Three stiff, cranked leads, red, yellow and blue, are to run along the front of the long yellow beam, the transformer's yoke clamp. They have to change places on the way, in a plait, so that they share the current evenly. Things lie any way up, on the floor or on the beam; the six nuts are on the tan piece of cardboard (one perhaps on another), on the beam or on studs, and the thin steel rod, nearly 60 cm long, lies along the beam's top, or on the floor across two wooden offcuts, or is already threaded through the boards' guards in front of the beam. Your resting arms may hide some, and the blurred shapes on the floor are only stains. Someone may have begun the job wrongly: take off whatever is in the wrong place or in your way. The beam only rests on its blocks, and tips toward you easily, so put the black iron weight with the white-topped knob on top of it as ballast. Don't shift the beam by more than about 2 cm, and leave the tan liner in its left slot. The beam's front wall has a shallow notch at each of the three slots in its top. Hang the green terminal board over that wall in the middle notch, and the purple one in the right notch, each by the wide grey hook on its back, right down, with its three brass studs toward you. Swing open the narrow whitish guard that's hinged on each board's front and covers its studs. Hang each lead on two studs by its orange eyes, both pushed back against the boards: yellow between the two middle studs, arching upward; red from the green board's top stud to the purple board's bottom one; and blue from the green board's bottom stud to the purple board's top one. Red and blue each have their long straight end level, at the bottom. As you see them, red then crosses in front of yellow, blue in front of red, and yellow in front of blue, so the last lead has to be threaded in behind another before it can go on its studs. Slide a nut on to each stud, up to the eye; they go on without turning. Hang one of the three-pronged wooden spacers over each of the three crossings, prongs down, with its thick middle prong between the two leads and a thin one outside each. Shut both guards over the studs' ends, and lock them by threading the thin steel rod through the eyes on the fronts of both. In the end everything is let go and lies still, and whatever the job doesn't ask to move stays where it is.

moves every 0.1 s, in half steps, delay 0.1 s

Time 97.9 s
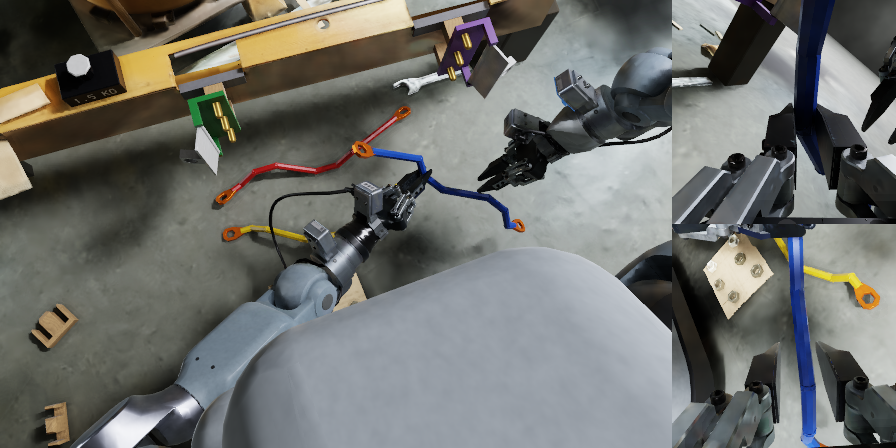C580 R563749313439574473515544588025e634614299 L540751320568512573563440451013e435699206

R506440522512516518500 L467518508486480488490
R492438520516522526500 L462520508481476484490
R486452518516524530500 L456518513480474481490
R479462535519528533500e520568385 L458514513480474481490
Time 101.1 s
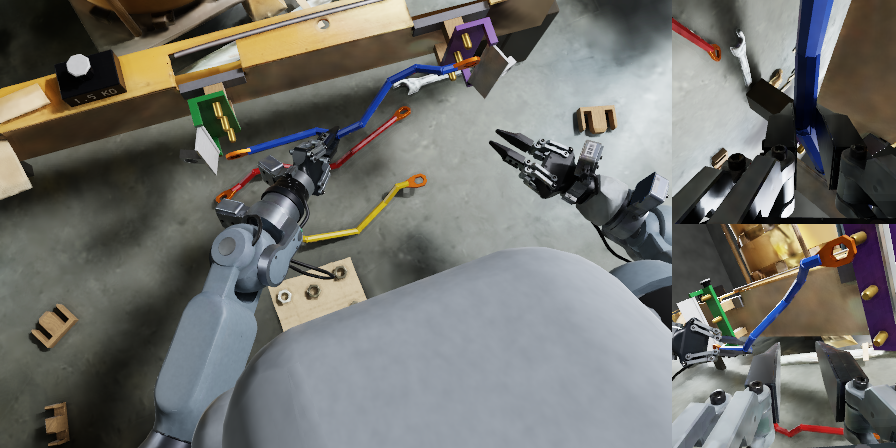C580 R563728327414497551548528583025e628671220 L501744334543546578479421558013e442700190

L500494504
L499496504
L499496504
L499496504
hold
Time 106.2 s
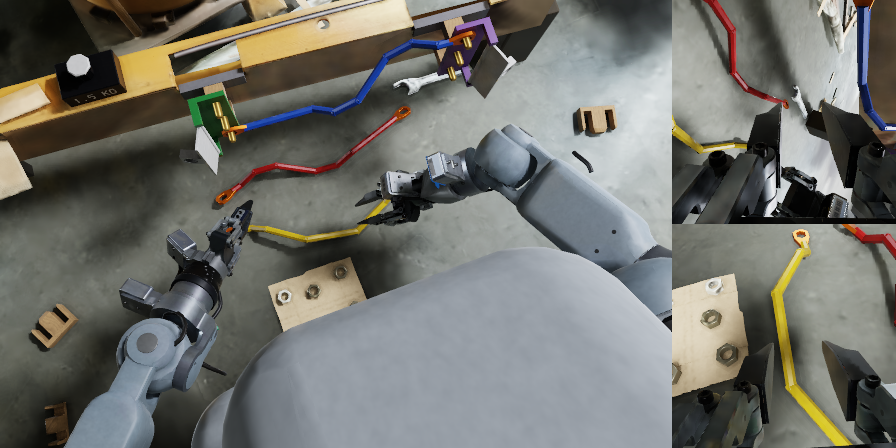C580 R509775303428568482484508598034e617688254 L464744299531556577515417554026e414669162

R469522485500488489500 L480508468499502508500
R474530483502486486500 L477506467501502509500
R464524483500486489500 L474510464501502509500
R481518488499492493500 L486508477
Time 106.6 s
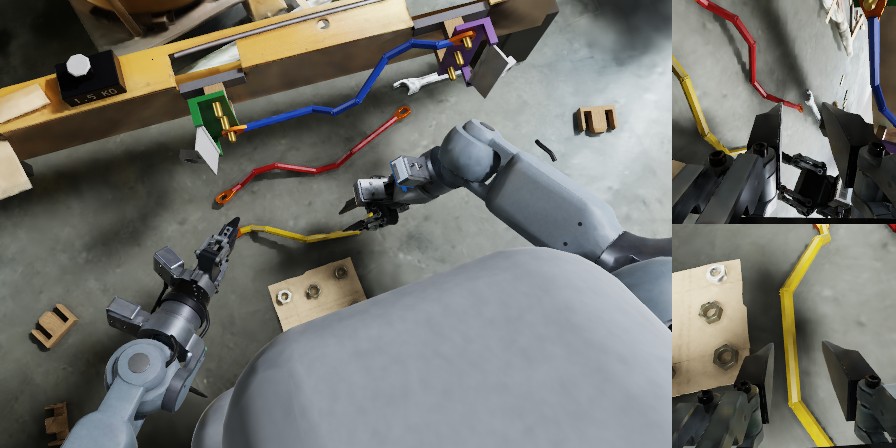C580 R503780301436574477475509596034e611691259 L459745293528557577521418553026e411662158

R493508495 L487508480498502506500
R501504496 L484506481498502506500
R501504496 L486504481500500506500
R501504496 L489504485
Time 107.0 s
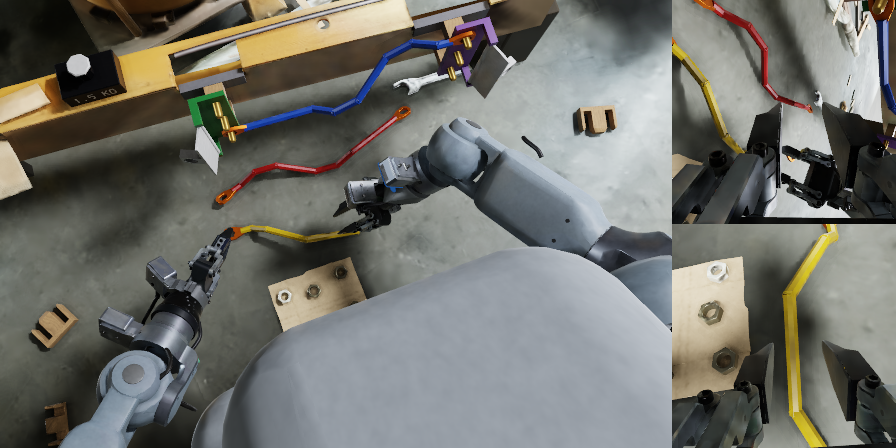C580 R501781300438575475474510596034e609692261 L456746289527558577524419553026e409658157

R502504494 L493504484499502502500
R501502496 L489504485499502504500
L489506485
L490506487500500504500
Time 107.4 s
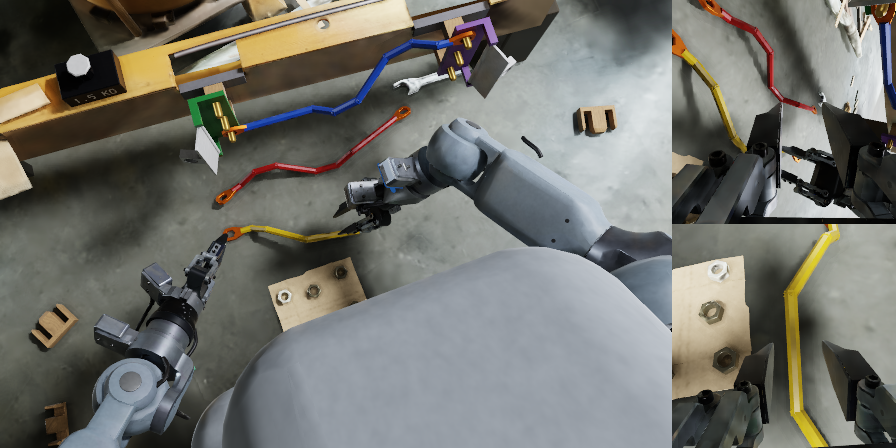C580 R501782300439575475473510596034e609692261 L455746287526558577526419553026e408655157

L494504493
L498504495
L500504496
L500504496
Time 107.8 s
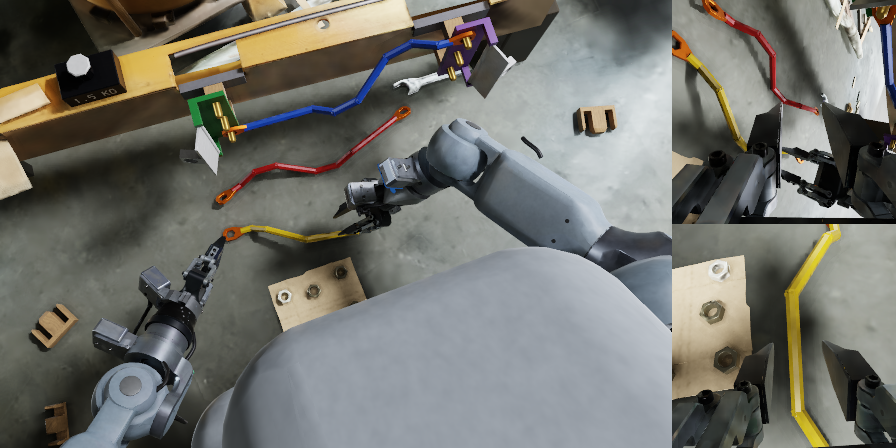C580 R501782299439575475473510596034e608693261 L454746286525558577527419552026e407654156

L499502497
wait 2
R487512495
R476526490
R465534486
R466532488498500499500
R475522492
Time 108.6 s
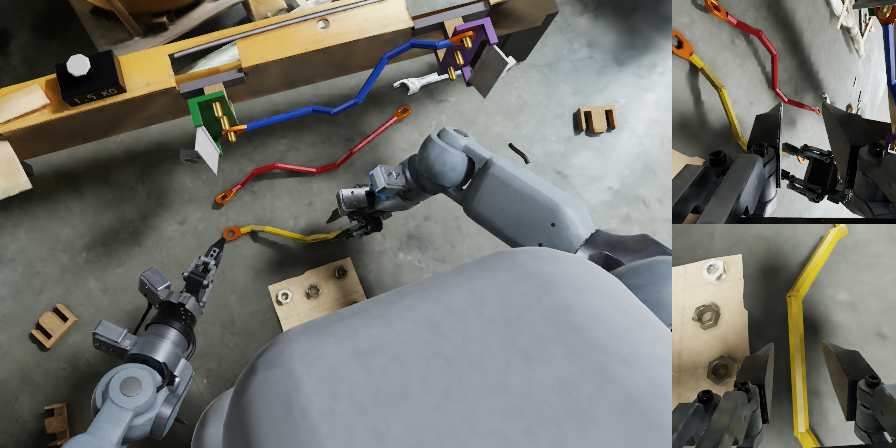C580 R497787297439575475473510596034e605695261 L454747285525559577528419552026e407654156

R480518496
R484520498
R483516495
R486512497
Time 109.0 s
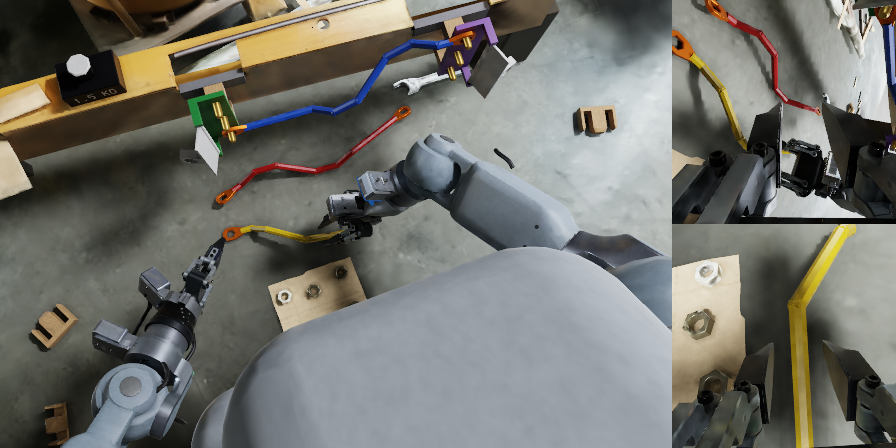C580 R493791296439575474473511596034e601697261 L454747285525559577528419552026e407654156

R489508500
R489508500
R489508500
R487508499
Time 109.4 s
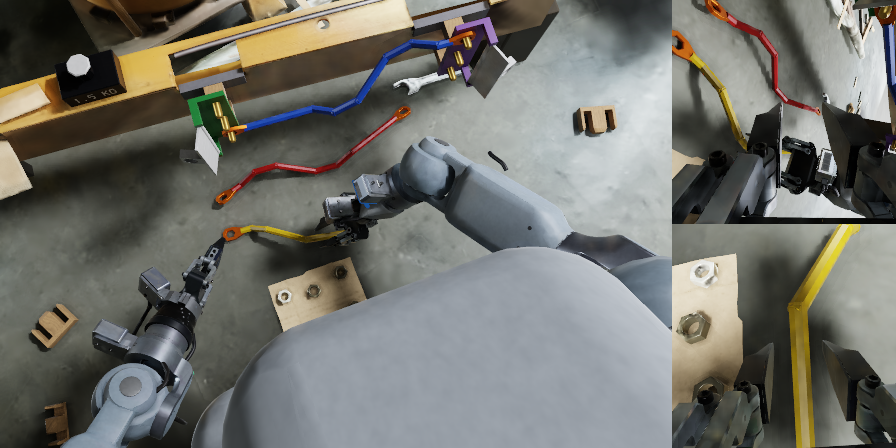C580 R492793295439575474473511596034e599697261 L454747285525559577528419552026e407654156

R487510499
R491506501
R496500500
R497498503
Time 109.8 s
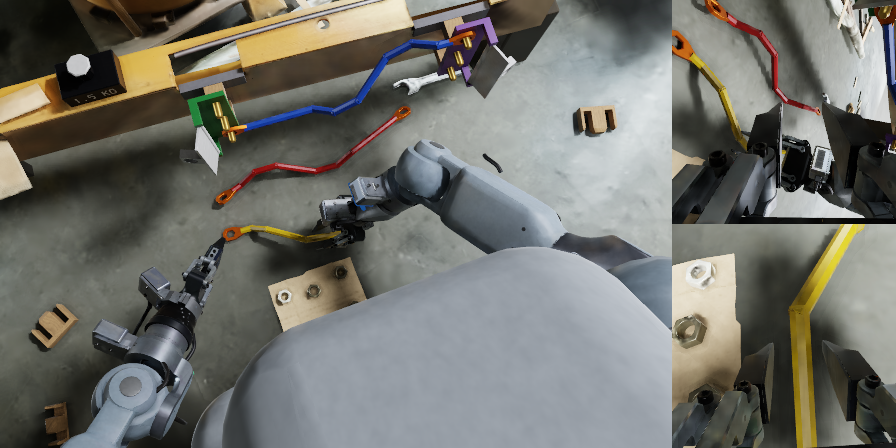C580 R490795294439575474473511596034e597698261 L454747285525559577528419552026e407654156

R497498503
R497498503
R497498503
R497498503
hold
R497498501500500500466
R500500500500500500466
R500500500500500500476
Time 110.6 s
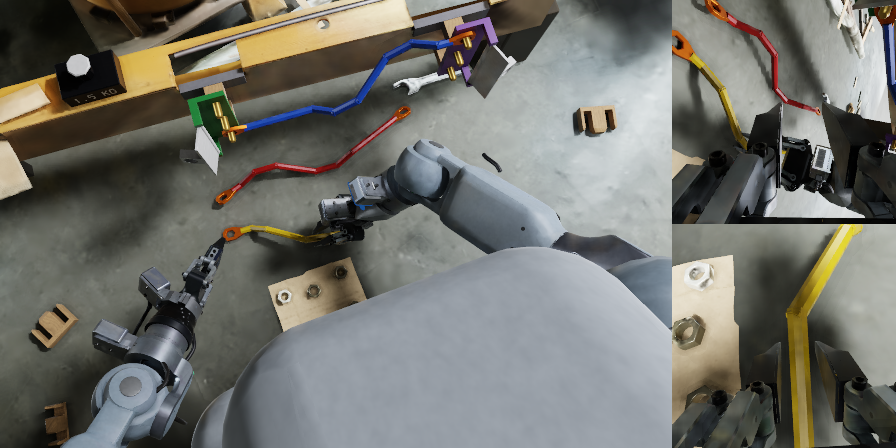C580 R490795295439575474473511596018e597698261 L454747285525559577528419552026e407654156

R500500500500500500489
R500500500500500500489
R500500500500500500489
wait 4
R500470500 L517492500508510497509
R500440500 L535482503517518496509
R499448502 L525492502512514498506
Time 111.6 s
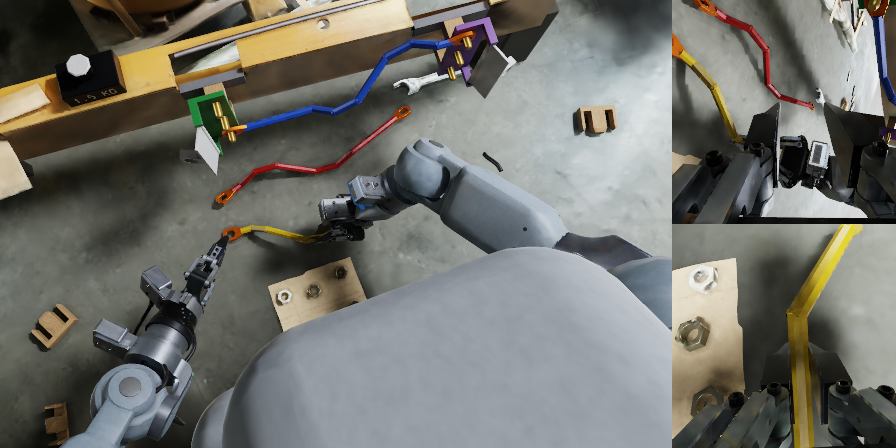C580 R490791295440575474473511596012e598698261 L456745286530555578529417548030e407654156

R503446503493504506490 L526494500510514497500
R512436503483510506490 L535484503517520496500
R514438512484510507490 L533486503514518497500
R514436512484510509490 L532490502514518497500
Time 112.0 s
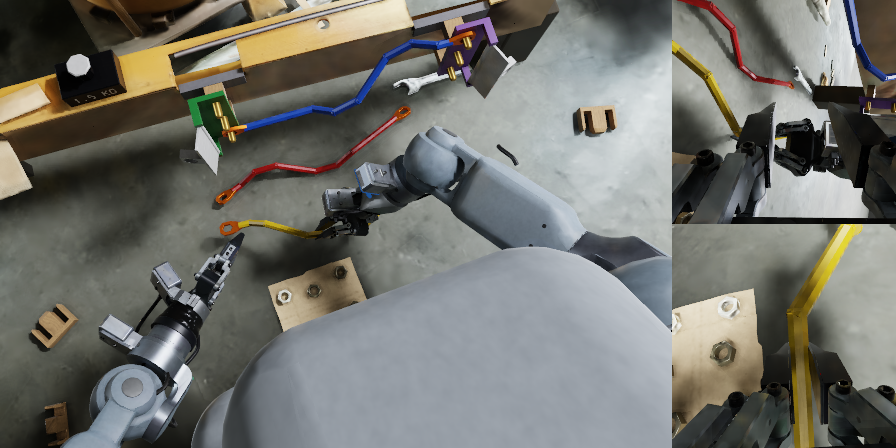C580 R491780295436571471476517596012e603696260 L462741287540546579532412535033e407655158

R519432507477512510490 L540484503519522497500
R519440512479512509490 L533488503517518496500
R519440512479512509490 L533486503515518495500
R518432509477514510490 L540484503517520496500
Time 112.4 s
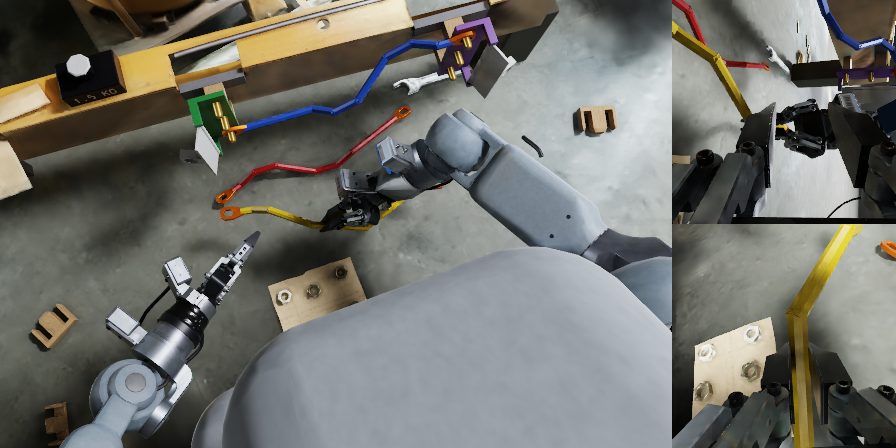C580 R494767296429562466482530594012e607694259 L470738287552535578533408520033e407658160

R519440512481512510490 L533488505516518498500
R520440510481512510490 L535488503515518495500
R520432508477512510490e530480501 L537484504517520496500
R518440509479512509490e532478506 L533486503515518495500
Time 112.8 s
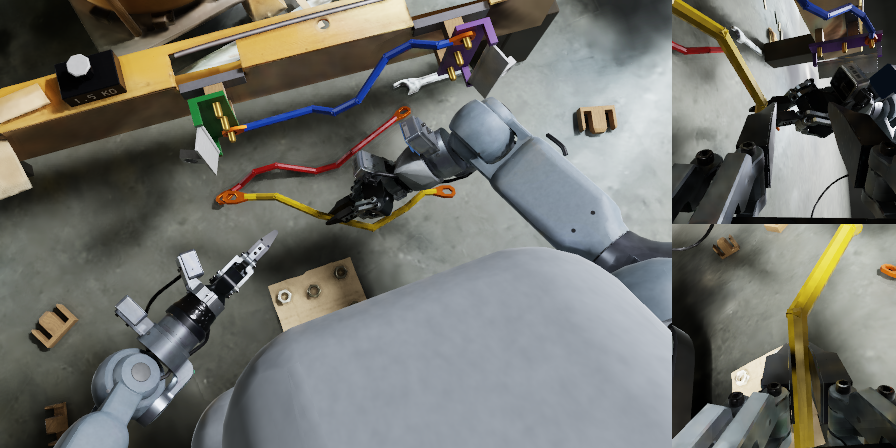C580 R497754297422551464488544589012e610692257 L477734288563525574533406504033e407662163

R520442510480510507490 L533486505517518496500e512532518
R519434507477512510490 L540486503519520497500e515536521
R517438511479512509490 L535486505514518497500
R518440509479512509490e534474501 L533486505514518497500
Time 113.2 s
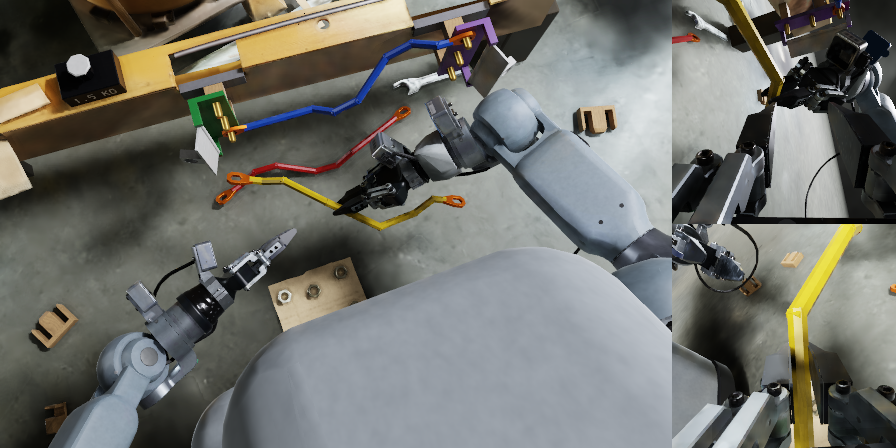C580 R500742299416540463491557582012e616688257 L485730289573514567530405488033e409668167

R519432507477512510490e543466505 L537482504519520495500
R522446505480510507490 L535486503515518495500
R517442505479510509490 L535488505514520497500
R519432507477512510490e536468495 L539484505519522497500
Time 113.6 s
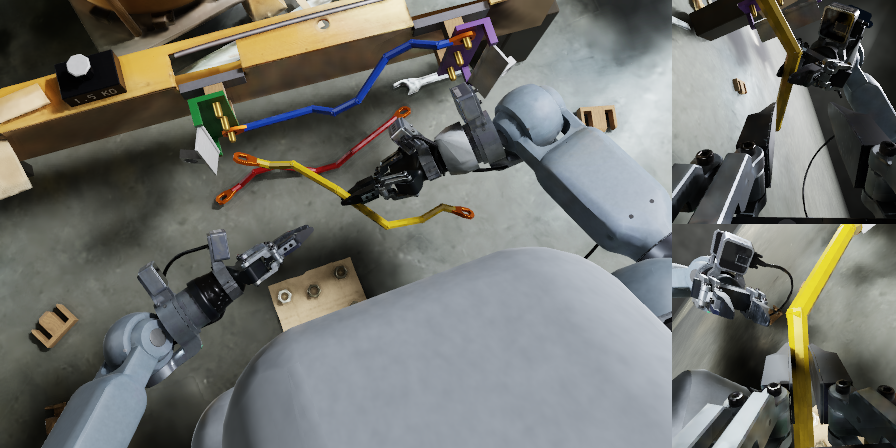C580 R503729300411529465494569572012e622684256 L492726289582505557524407473033e410674173

R518438509481512510490e542462504 L534486507517518496500
R518450503483510506490 L531488504512516496500
R513452499480508507490 L530488501512516496500
R513452505484508507490e530468501 L529488503512516496500
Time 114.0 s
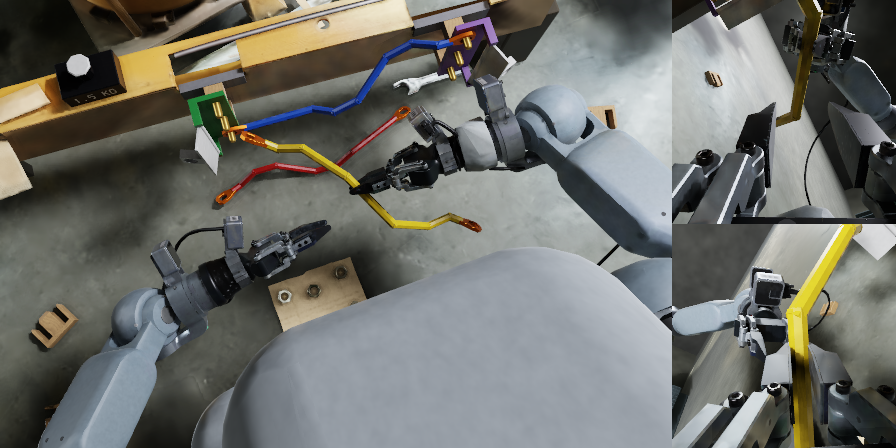C580 R506717302407518469494578562012e628678255 L498723290588497547518410460033e411679180

R512460507489508506490e534460512 L523492503510512497500
R509480499493502501490 L514496503504508500500
R503494493 L515496500507508499500
R501498496e519474523 L517494500509510499500
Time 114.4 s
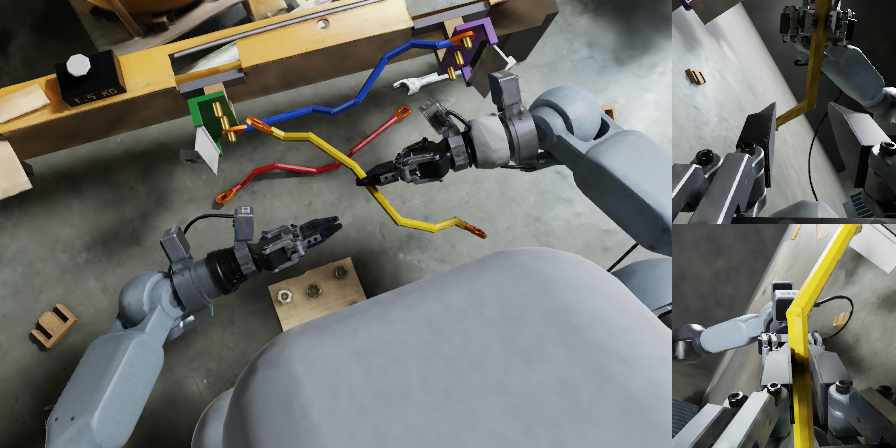C580 R508711303405513472494582556012e632673256 L502721290592493539513413453033e412682185

Re522466531 L519494501507510499500
L514494502505508498500
L515496500505508498500
Re516472526 L515498500507508499500
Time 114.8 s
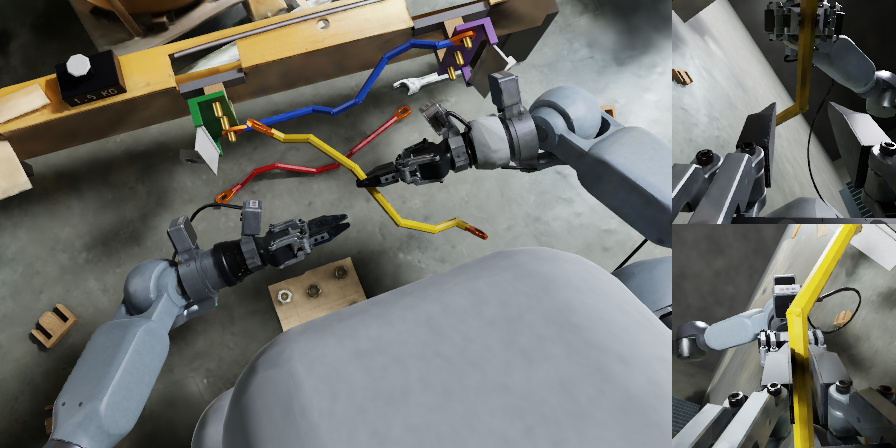C580 R508711303405513472494583556012e634670259 L505719291594490534509415448033e413684189

Re521462534 L514496502507508499500
L510498502
L504500500
L503502497
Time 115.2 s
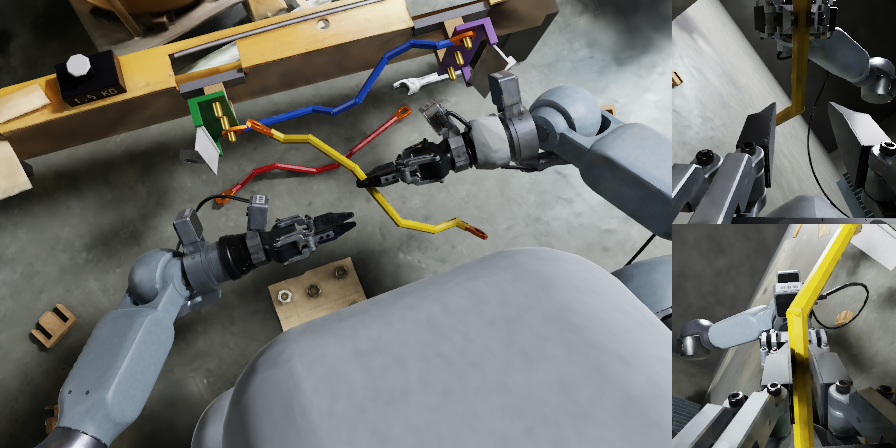C580 R508711302405512471494583556012e636667262 L507718291595488530507417445033e414686192

L503502497
L503502497
L503502499
L501502498
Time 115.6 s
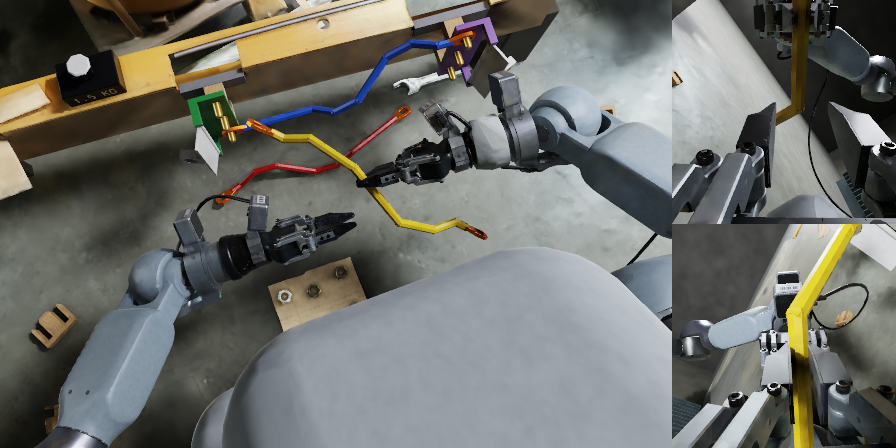C580 R508711303405512472494583556012e636666263 L507718291595488529506417445033e414686192

hold
hold
L524498505
L543496511
L538494507
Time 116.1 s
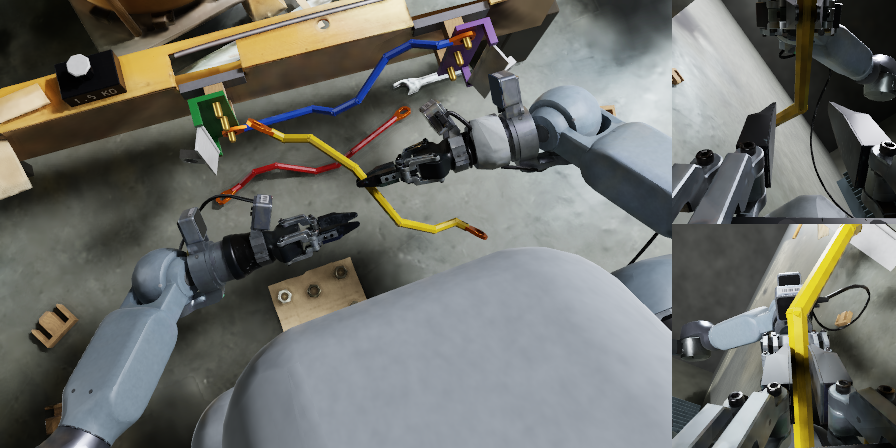C580 R508711303405512472494583556012e636666263 L510719291595488529507417445033e415687192

L529494507
L529496509
L531492508
L524494505501502498500
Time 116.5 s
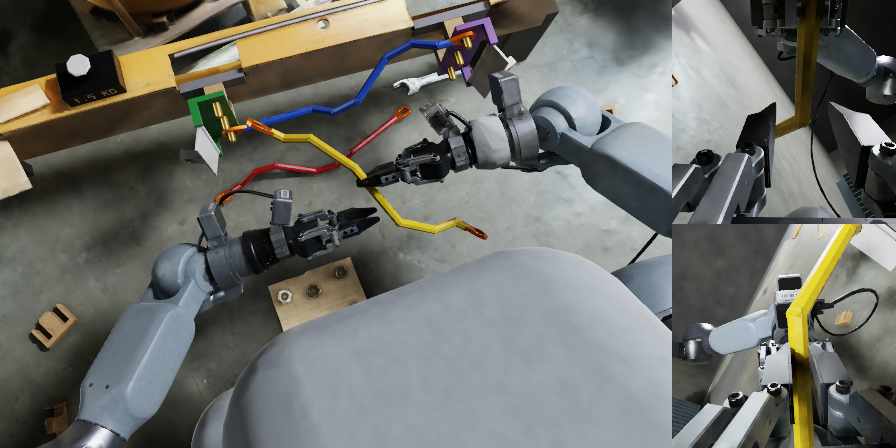C580 R508711303405512472494583556012e636666263 L517718293595488529506417445033e418689194

L514496503
L511498504
L511500504
L515498506
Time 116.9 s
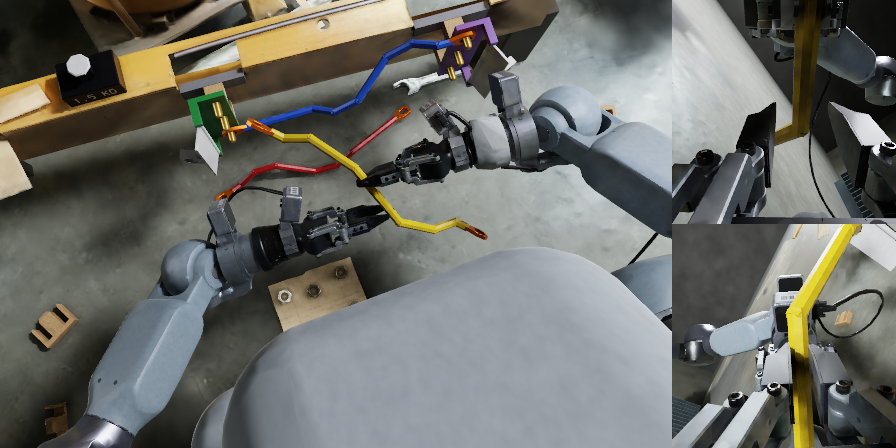C580 R508711303405512472494583556012e636666263 L520717294595487528505417445033e419690195

L515498506
L515496506
L510496502
L504498500
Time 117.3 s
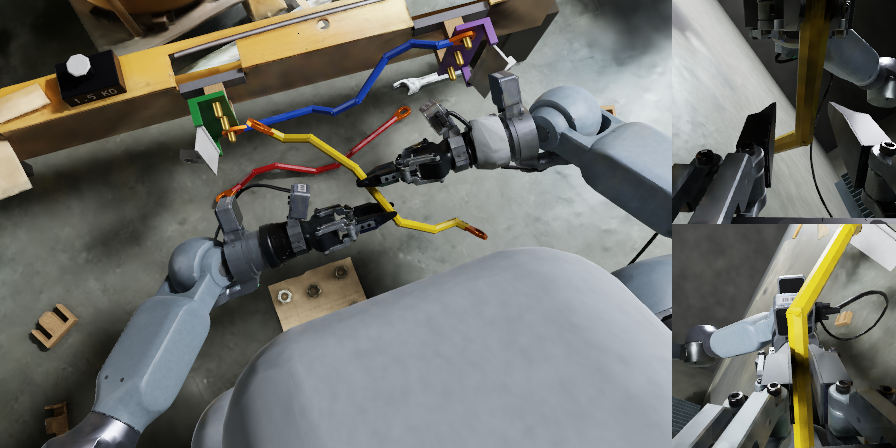C580 R508711303405512472494583556012e636666263 L522717295595487529505417445033e421691196

hold
hold
hold
L502500501500500500467
L502500501500500500467
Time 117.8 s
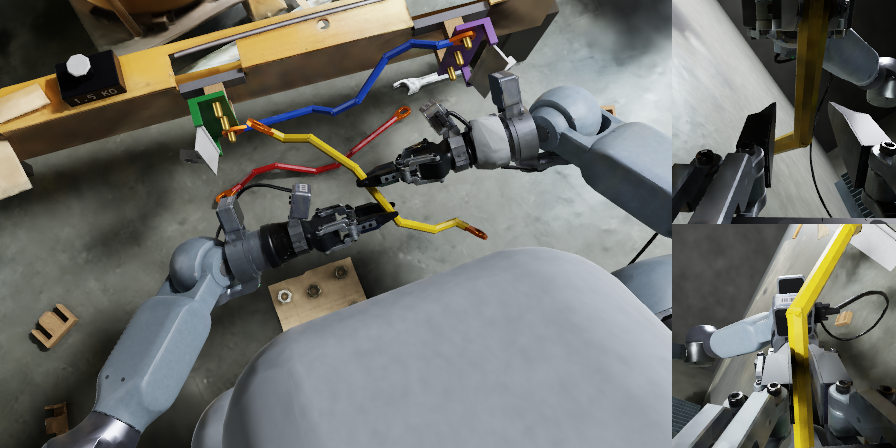C580 R508711303405512472494583556012e636666263 L523717295595487528505417445028e421692196

L500500500500500500477
L499500502500500500489
L499500502500500500489
L499500502500500500489
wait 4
R498500499500500500514
R498500499500500500514
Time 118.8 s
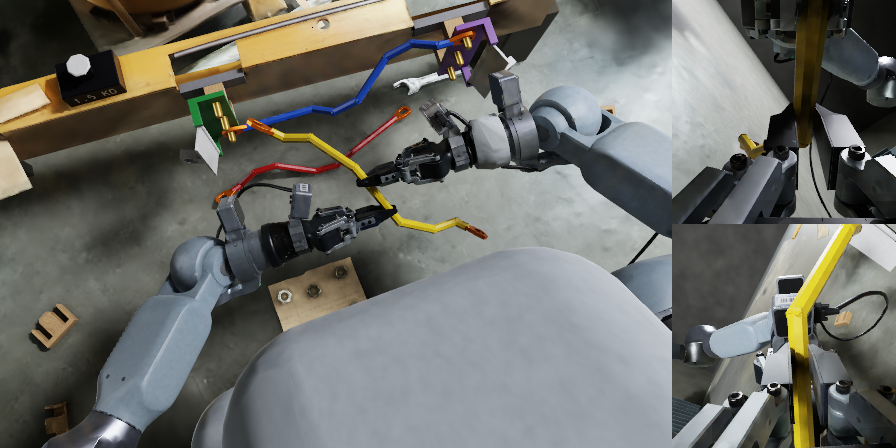C580 R508711303405513472494583556012e636666263 L523717295595487528505417445012e421692196

R498500499500500500512
hold
hold
hold
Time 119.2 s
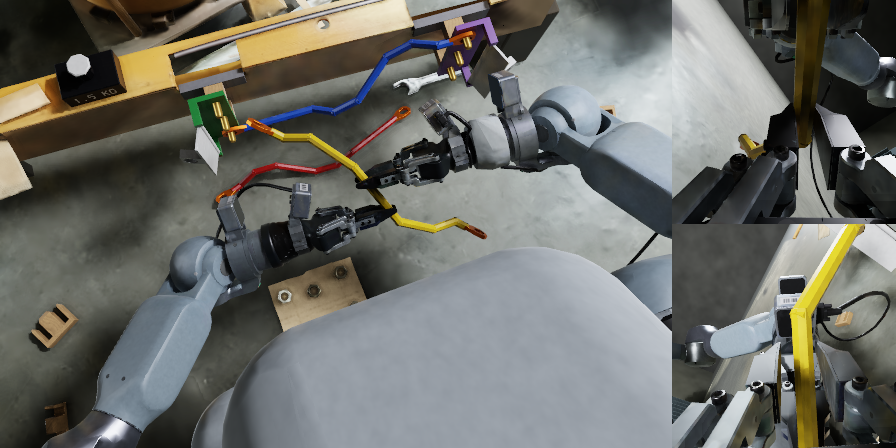C580 R508710303405512472494583556025e637665263 L523717295595487528505417445012e422692195

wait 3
R525498508 L513514501497488497490
R548494515 L525528503494476493490
R566494524 L533538505489470489490
R568490525502504501500e530440516 L525540512486468488490
R567502527506514500500e533434503 L511528532483468489490
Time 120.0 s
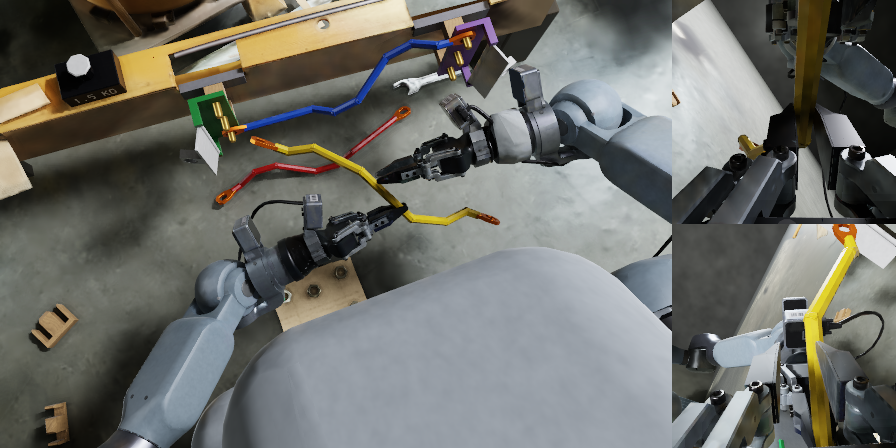C580 R517709305405512472494583556025e640660264 L527721297588483544509414449012e429694190

R567522521509520499500 L504508549483470489490
R566532518512526498500 L492494562485472490490
R566534524514532497500 L490490563484472487490
R565534522513534499500 L484494560481472488490
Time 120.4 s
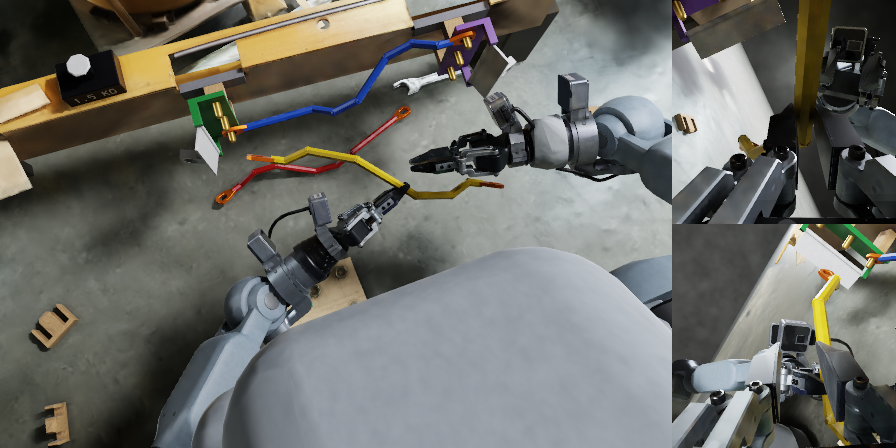C580 R529712311402513489503578563025e645649261 L528723307575484564512408463012e439697184

R562534518513534499500 L484500556479474487490
R563536521513534499500 L479496556481476488490
R565534522513534499500 L477492558481478488490
R566536524513534499500 L476482559482482491490
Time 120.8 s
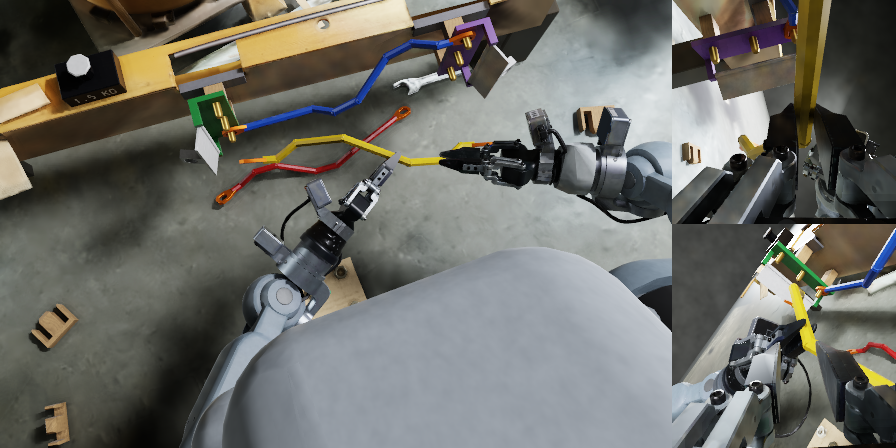C580 R541719315402513514519571568025e648644252 L524723320561489578509403479012e448699182

R564534524513534499500 L476476559484486491490
R559530524513532499500 L478472556488488493490
R551526518511526500500e486526443 L481476548491490494490
R543520517509520499500e486526454 L485480537493492495490
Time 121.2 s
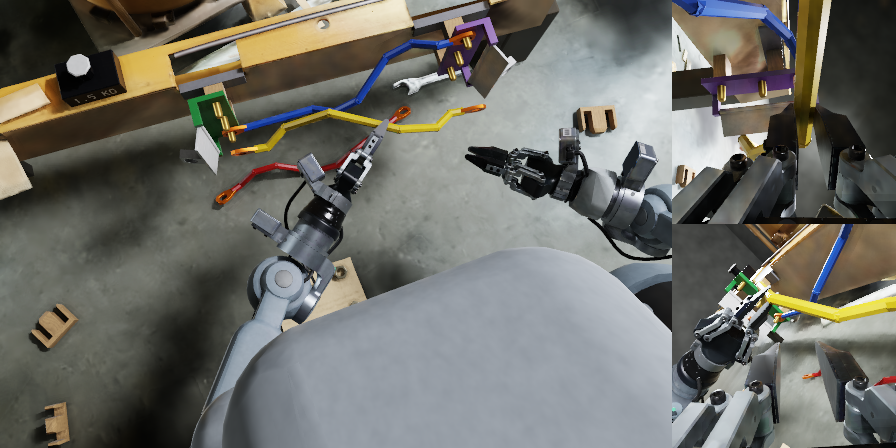C580 R553725319407510536534565568025e647647241 L519720331552495585505401491012e453700184

R526510510506512500500 L491488522495496496490e481502516
R522506511506510500500 L493488519497496497490e474500517
R520508510506510500500 L495492517496498500490
R520510508505510498500 L498490516496498499490
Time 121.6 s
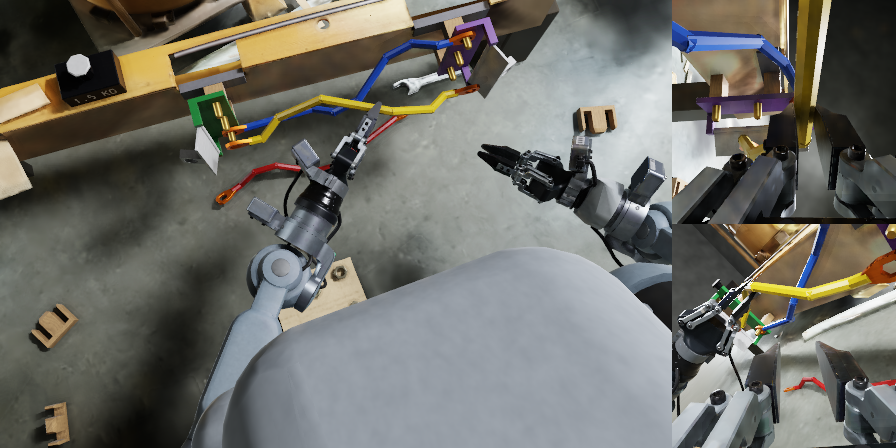C580 R558727321411508545540562567025e645651235 L517718336549497587502400495012e452701186

R517506507504508500500 L497490514
R517506507504508500500 L495492513498498499490e483500515
R516506509504508500500 L494494515496496499490e479500515
R516506509504508500500 L497492512
